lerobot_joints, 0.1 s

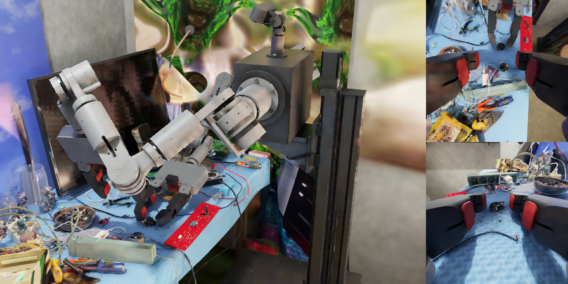R joints -33 96 127 49 -108 -41 11, 361 243 26, 11 95 -29, 99 -11 0, 73. L joints -136 -50 104 -99 -88 118 45, 384 366 169, -5 -50 -87, -100 2 5, 106. Camera -420 1593 866, 35 -87 -34, -93 -37 0
{"right_j1.pos": -32.6, "right_j2.pos": 96.3, "right_j3.pos": 126.8, "right_j4.pos": 48.6, "right_j5.pos": -108.3, "right_j6.pos": -40.8, "right_j7.pos": 11.2, "right_grip.pos": 69, "left_j1.pos": -136.4, "left_j2.pos": -50.1, "left_j3.pos": 103.6, "left_j4.pos": -99.2, "left_j5.pos": -87.6, "left_j6.pos": 118.3, "left_j7.pos": 45.1, "left_grip.pos": 100}

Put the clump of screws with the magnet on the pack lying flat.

{"right_j1.pos": -33.1, "right_j2.pos": 96.6, "right_j3.pos": 126.7, "right_j4.pos": 47.8, "right_j5.pos": -108.5, "right_j6.pos": -40.9, "right_j7.pos": 11.4, "right_grip.pos": 84, "left_j1.pos": -136.4, "left_j2.pos": -50.3, "left_j3.pos": 103.5, "left_j4.pos": -99.1, "left_j5.pos": -87.9, "left_j6.pos": 118.2, "left_j7.pos": 45.2, "left_grip.pos": 100}
